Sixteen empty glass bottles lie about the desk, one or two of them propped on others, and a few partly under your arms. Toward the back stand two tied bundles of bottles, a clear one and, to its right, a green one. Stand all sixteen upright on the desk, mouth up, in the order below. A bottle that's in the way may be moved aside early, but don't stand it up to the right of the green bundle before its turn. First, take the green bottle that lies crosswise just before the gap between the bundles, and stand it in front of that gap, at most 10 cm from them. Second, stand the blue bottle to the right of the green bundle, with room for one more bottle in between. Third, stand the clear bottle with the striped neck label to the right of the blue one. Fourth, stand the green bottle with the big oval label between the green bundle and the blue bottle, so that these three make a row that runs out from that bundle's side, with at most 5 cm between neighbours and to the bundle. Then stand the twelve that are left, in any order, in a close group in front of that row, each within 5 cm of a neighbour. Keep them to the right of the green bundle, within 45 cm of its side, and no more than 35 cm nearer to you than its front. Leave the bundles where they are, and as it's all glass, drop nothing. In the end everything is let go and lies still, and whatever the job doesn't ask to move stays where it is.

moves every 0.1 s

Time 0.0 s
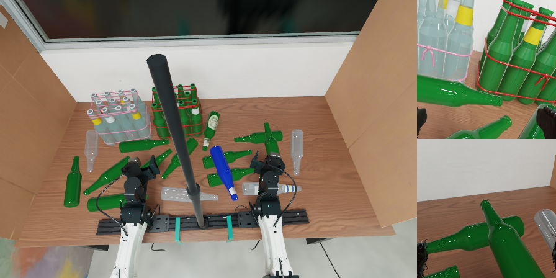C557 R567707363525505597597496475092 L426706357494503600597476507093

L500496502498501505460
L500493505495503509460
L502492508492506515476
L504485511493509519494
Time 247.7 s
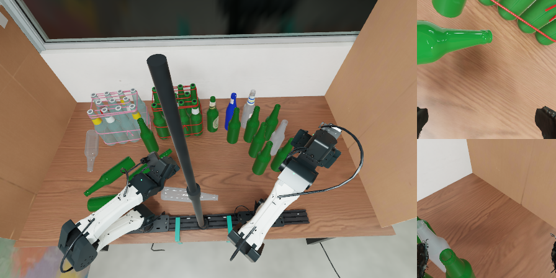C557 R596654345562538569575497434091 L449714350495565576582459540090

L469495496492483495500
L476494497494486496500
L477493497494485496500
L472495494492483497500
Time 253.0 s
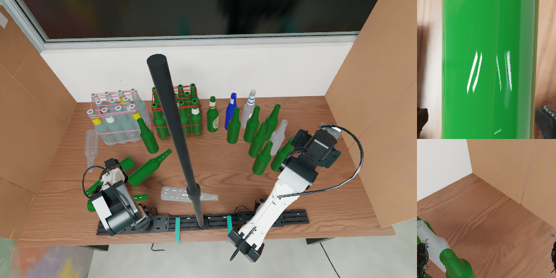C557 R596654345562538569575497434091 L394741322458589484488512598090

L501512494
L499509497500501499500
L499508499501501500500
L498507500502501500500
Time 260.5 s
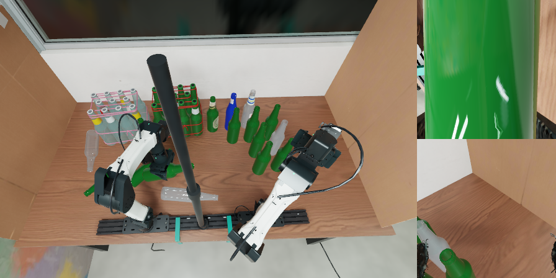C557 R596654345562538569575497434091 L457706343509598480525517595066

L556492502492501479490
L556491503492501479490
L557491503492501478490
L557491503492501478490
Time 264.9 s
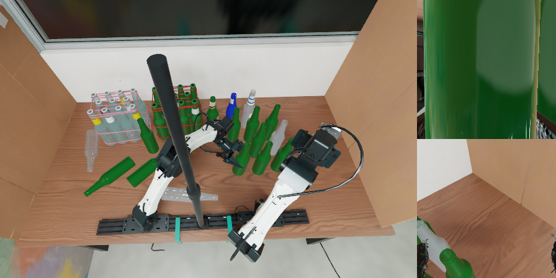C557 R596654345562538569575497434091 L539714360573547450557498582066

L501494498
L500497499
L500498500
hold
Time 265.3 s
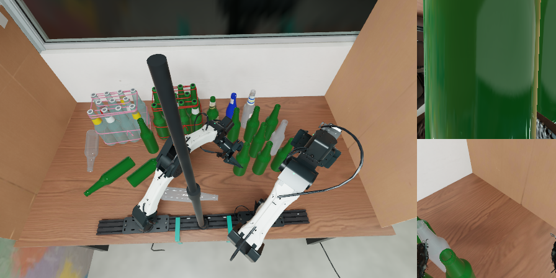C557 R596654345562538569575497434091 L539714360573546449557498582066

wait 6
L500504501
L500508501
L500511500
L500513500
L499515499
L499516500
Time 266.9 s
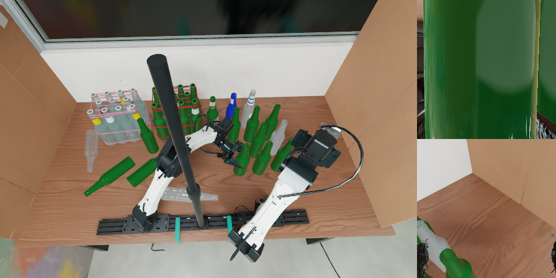C557 R596654345562538569575497434091 L539716360574545450557496582066

L498516499
L499515500
L499514500
L499514500
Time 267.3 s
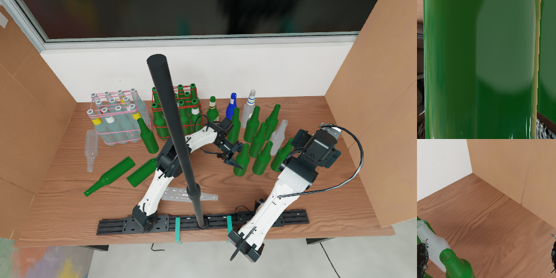C557 R596654345562538569575497434091 L539717360574545450557496582066

L499513500
L499509500
L499509500
L499509500
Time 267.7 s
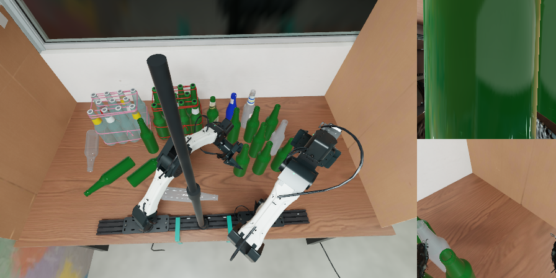C557 R596654345562538569575497434091 L539717360574545450558497582066

L499509500
L499508500
L499508500
L499508500
L499508500
L499508500
L499508500
L499508500
L499507500
L499507500
L499507500
L499507500
L499507500
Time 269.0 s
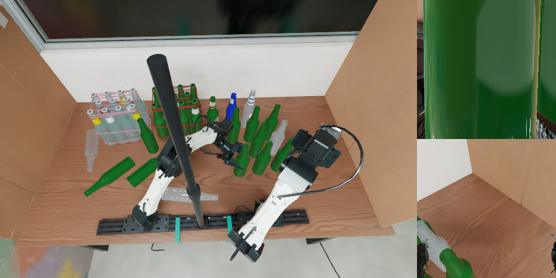C557 R596654345562538569575497434091 L539717360574544450557497582066

L499507500500500502526
L499507500500500502526
L499506500500500502521
L500493501
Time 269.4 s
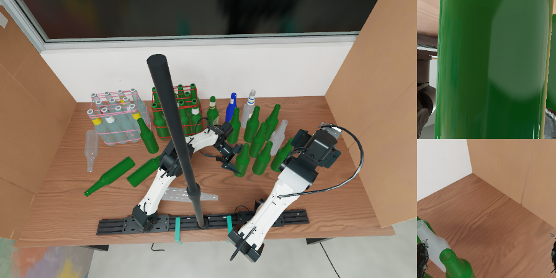C557 R596654345562538569575497434091 L539724359572546448557502582090

L502483502504500497500
L502483502503500496500
L495472512504499495500
L489461522505498495500
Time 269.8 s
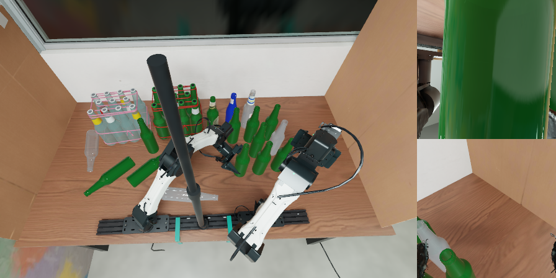C557 R596654345562538569575497434091 L538723359571546447558504582090

L482450528507499493500
L476445535508498492500
L469446532511499492500
L465448526514500492500
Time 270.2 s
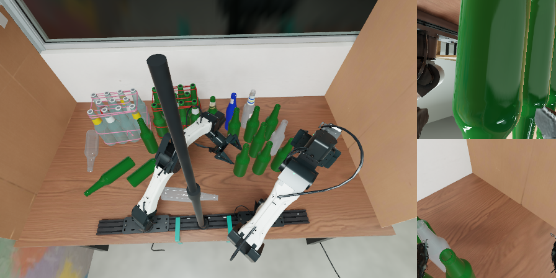C557 R596654345562538569575497434091 L529709366572547449556505583090

L462460516516502495500
L460469510517502498500
L464475507517502499500
L461481504517502501500
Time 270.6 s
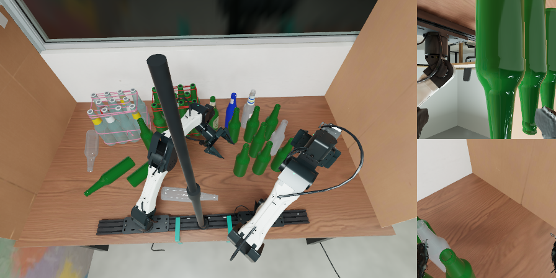C557 R596654345562538569575497434091 L519701368571552453557496582090

L456488501515502505500
L454492501515502506500
L453493501516502507500
L451494500516502507500
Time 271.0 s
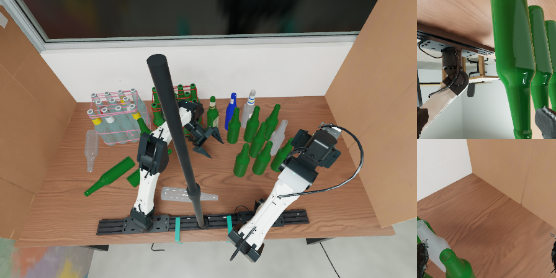C557 R596654345562538569575497434091 L504697366567563460559488580090

L452495499515502508500
L451496498515502508500
L451498497515502508500
L452498496514502508500
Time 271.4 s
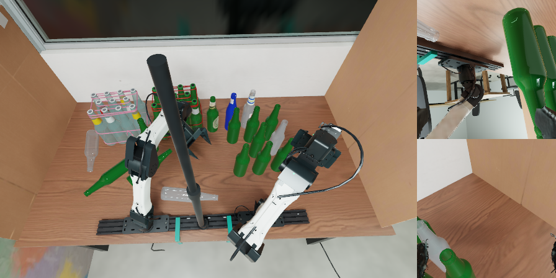C557 R596654345562538569575497434091 L492696364562571467561483578090

L451498497514502509500
L450499496514502509500
L451500496514502509500
L451500496514503510500
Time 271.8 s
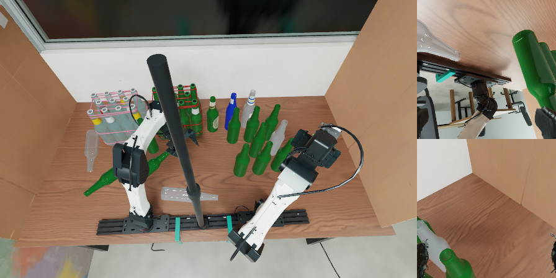C557 R596654345562538569575497434091 L476695362555581477563478574090

L450501496514503510500
L451501496514503510500
L450502496513503510500
L450502497514503510500
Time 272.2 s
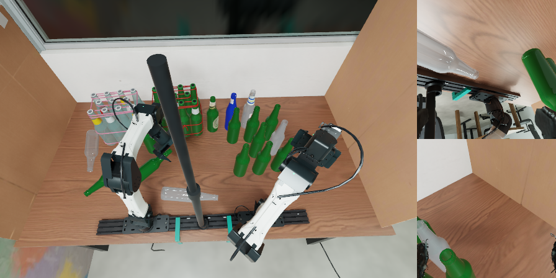C557 R596654345562538569575497434091 L462695359547587487566474570090

L451502497513503510500
L451502499513504511500
L450503500513504511500
L451504501512504511500
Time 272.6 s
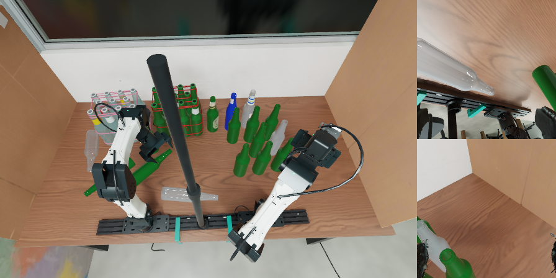C557 R596654345562538569575497434091 L448695358539592497570473566090

L450504503512505511500
L450505506513505511500
L451505506512505510500
L452506506510506510500
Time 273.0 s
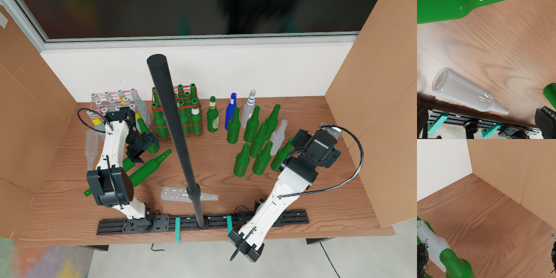C557 R596654345562538569575497434091 L434697359531595507573472562090

L452507508509506510500
L453508508509506510500
L453509509507506510500
L453511510506507509500
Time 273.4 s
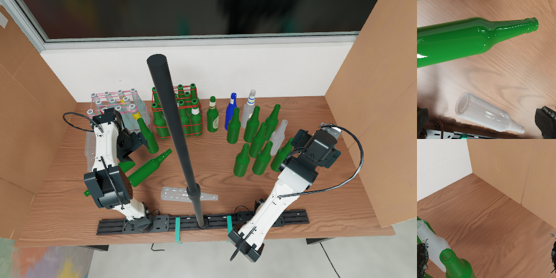C557 R596654345562538569575497434091 L420699361523596516578472556090

L455512512505506509500
L454510514506506509500
L453506515507506509500
L453502516508506510500
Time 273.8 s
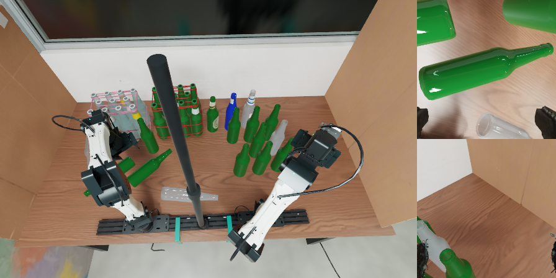C557 R596654345562538569575497434091 L407702364517596521582474551090

L452502517509506510500
L450502516509506510500
L451504514508506509500
L451504515507506510500
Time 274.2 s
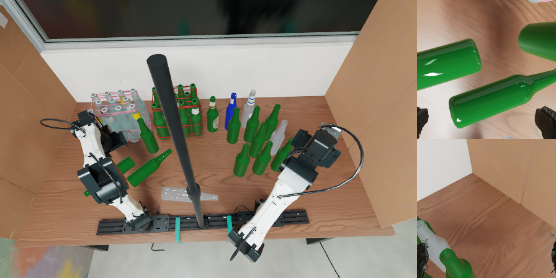C557 R596654345562538569575497434091 L393703368510595530586476545090

L451504515507506510500
L451503515507506510500
L451504514507506509500
L450504514508506510500
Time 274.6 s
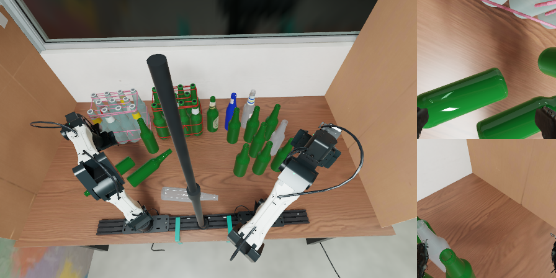C557 R596654345562538569575497434091 L381705372505593536589480540090

L452504514508506509500
L453504515508506509500
L453505516508506508500
L455505516508506508500
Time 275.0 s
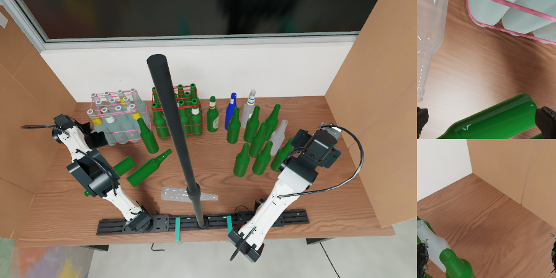C557 R596654345562538569575497434091 L365708376497590544593487534090

L455507517508507507500
L456508518508507507500
L459508518508507507500
L471506512505506505500
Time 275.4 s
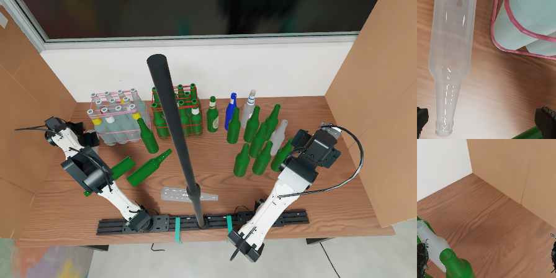C557 R596654345562538569575497434091 L354712380494587549595491528090

L475504511505505505500
L475502512506504505500
L474503511506503504500
L476504509504503503500
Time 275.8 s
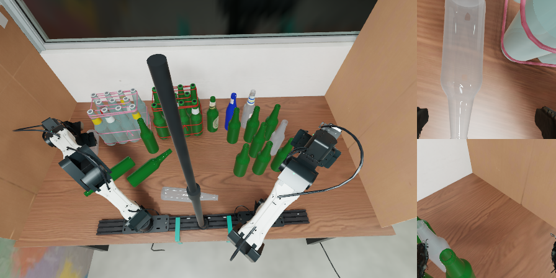C557 R596654345562538569575497434091 L348714383492585553597494523090

L479503508504502503500
L481502508504502503500
L482501507504502503500
L482502506504501503500
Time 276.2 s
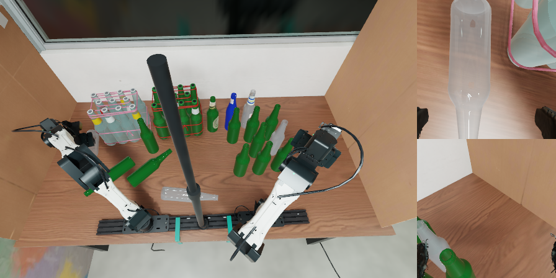C557 R596654345562538569575497434091 L345715384492583554598496521090

L482502506504501502500
L483502505503501502500
L485501504503501501500
L488500503
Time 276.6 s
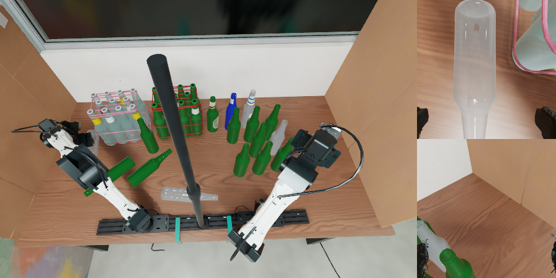C557 R596654345562538569575497434091 L342716385492583556598497519090

L489499503
L489499503
L489499503
L489499503
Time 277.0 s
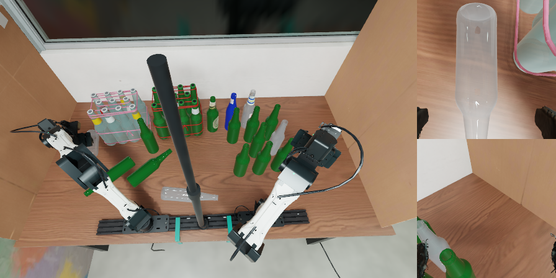C557 R596654345562538569575497434091 L341715386491582557598497519090

L492501501
L495501500
L498500501
hold
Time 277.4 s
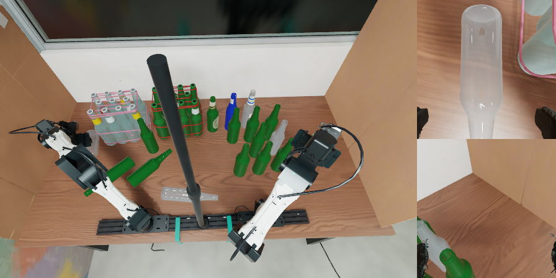C557 R596654345562538569575497434091 L340716386491581557598497520090

hold
hold
hold
L502515498498500499500
L503530495497499498500
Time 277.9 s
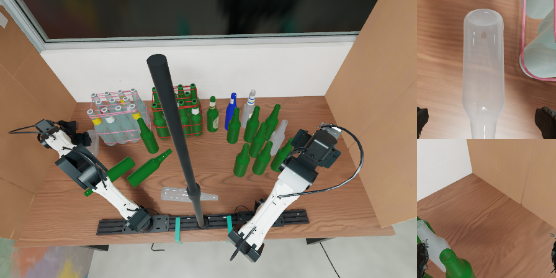C557 R596654345562538569575497434091 L339716387490580559598499519090

L507545491495499496500
L510544488494499494500
L510546492495500495500
L509545497496500497500
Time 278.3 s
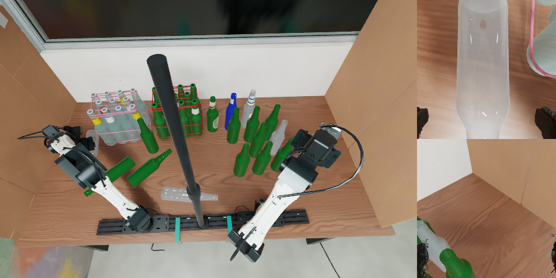C557 R596654345562538569575497434091 L339726386491581558598497519090

L511547502496501497500
L514546504495501496500
L514539506495501496500
L512529509497501497500
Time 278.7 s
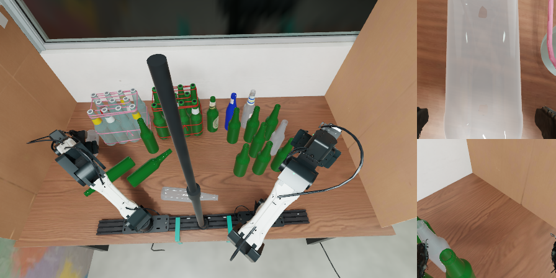C557 R596654345562538569575497434091 L339738389492582557598497518090

L508521510498500499500
L504515509
L503511508
L501507509499499501500
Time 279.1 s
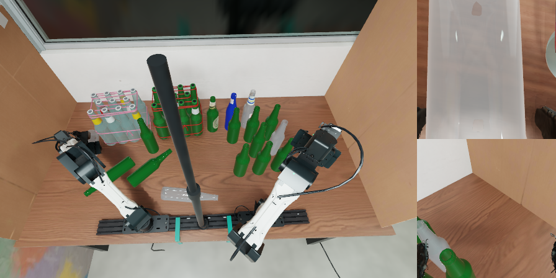C557 R596654345562538569575497434091 L339743391493582557598496517090

L500504508
L499503505500498501500
L497503503499497501500
L495504502499497501500
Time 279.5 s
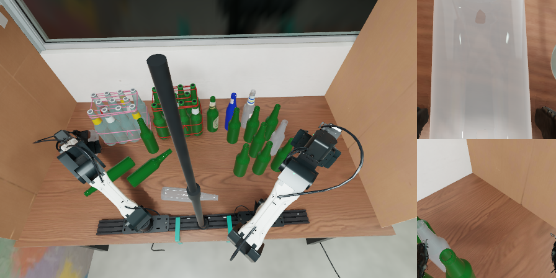C557 R596654345562538569575497434091 L338743393492581558598497518090

L496504501499497501500
L499503501
L502502501
L502502501
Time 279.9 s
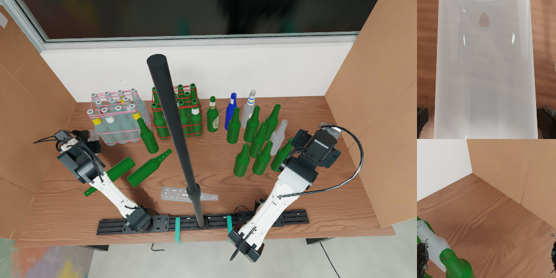C557 R596654345562538569575497434091 L337743393491580559598498518090

L502502501
L502502500
L501502500
L501502499
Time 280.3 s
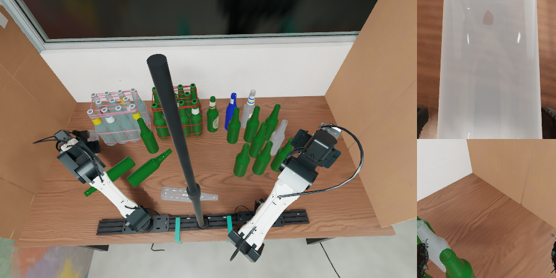C557 R596654345562538569575497434091 L337744393490581558598498520090

L502501500
L502501500
L502501500
L502501500
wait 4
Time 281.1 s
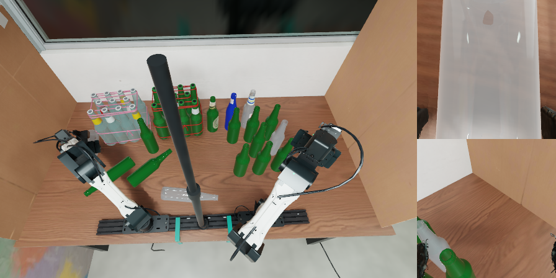C557 R596654345562538569575497434091 L337744393489581557598498521090

L501501500500500499460
L501502500500500499460
L500501500500500500460
L500502499499500500460
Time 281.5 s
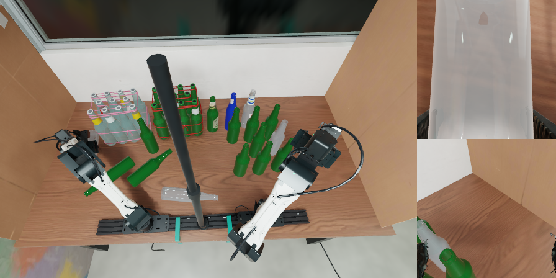C557 R596654345562538569575497434091 L337744394490581558598498520065

L500502499499500500460
L499502499499500500460
L500495496
L501487493
L501479491
L502471490
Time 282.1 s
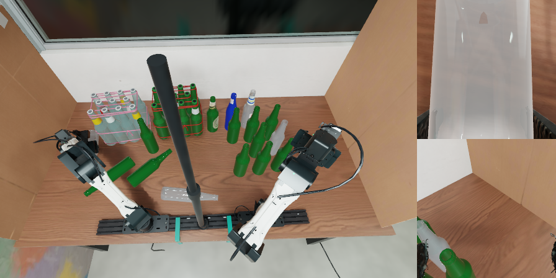C557 R596654345562538569575497434091 L338743393491582557598497520065

L503461485500499501490
L501452483501498502490
L500447478501496502490
L498442475502494503490
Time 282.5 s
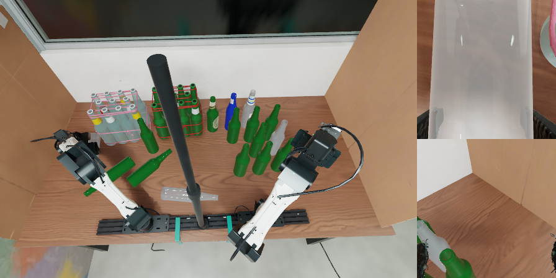C557 R596654345562538569575497434091 L342740386495587549597493523065

L495446484504495504490
L493453494506497505490
L493462500507499505490
L495466501507499505490
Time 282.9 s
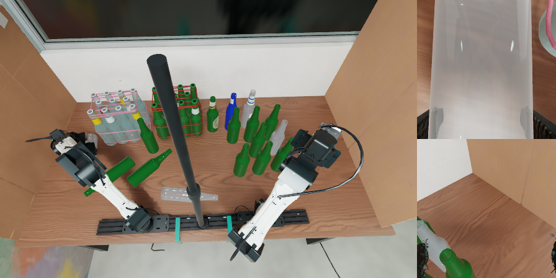C557 R596654345562538569575497434091 L342736383493588548596493525065

L494466502507499505490
L495466502507499504490
L494467502507500504490
L495473502506500504490
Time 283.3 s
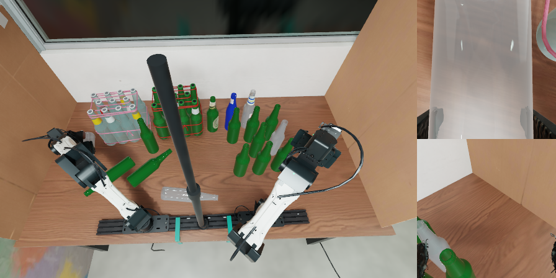C557 R596654345562538569575497434091 L341731382490586551596496526065

L498483503504500502490
L501493503
L501500503
L501501503
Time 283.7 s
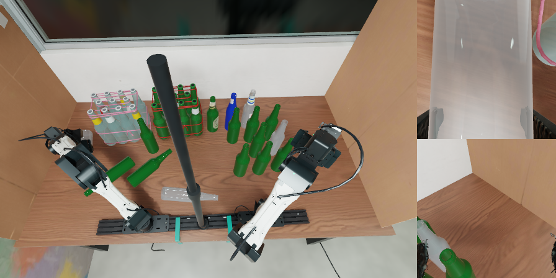C557 R596654345562538569575497434091 L340727383489584553596496526065

L501501502
L500501502
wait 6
L506495489497497498490
L513489476495493495490
L514487475495492496490
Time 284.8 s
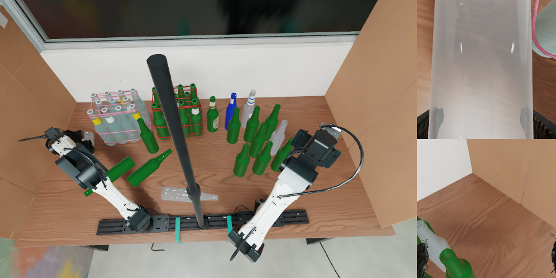C557 R596654345562538569575497434091 L344727380492586550595492529065

L518481473494491497490
L525483469492490496490
L530489468490490494490
L533492471490491494490
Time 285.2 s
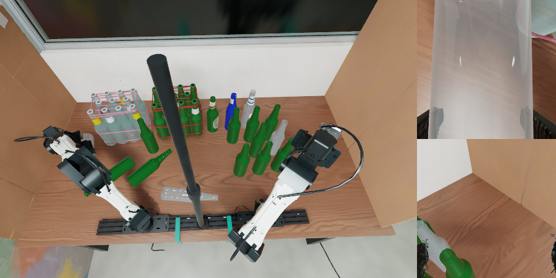C557 R596654345562538569575497434091 L350720373492589545592489537065

L537493474490492494490
L539494476490493494490
L540494477490493494490
L540494477490493494490
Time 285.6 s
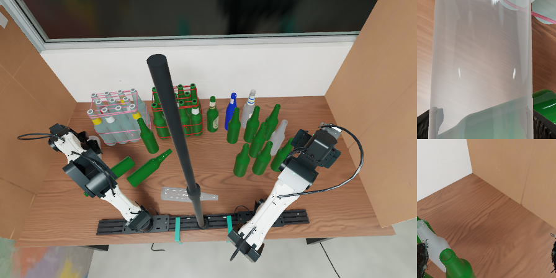C557 R596654345562538569575497434091 L363715368497593537589485544065

L539496477489493494490
L540497479489493494490
L541497480489493494490
L540498480490494494490
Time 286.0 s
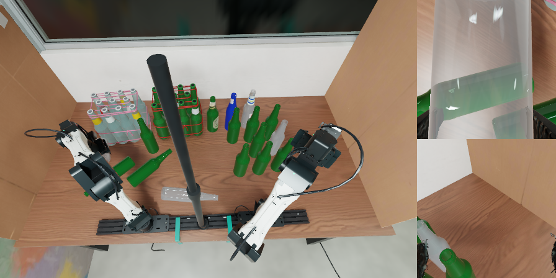C557 R596654345562538569575497434091 L375711365502595531586482548065

L541499481490494494490
L541499481489494494490
L541500481489494494490
L541501481489494494490
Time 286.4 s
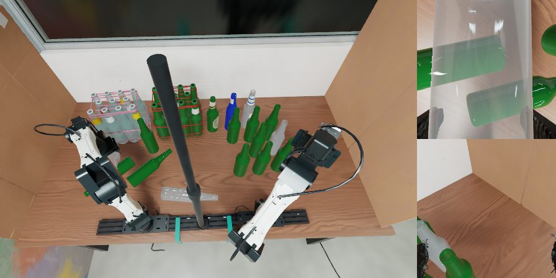C557 R596654345562538569575497434091 L390706363509597524582479553065

L542501481488494494490
L541501482488494494490
L541502483488494494490
L542501483489494493490
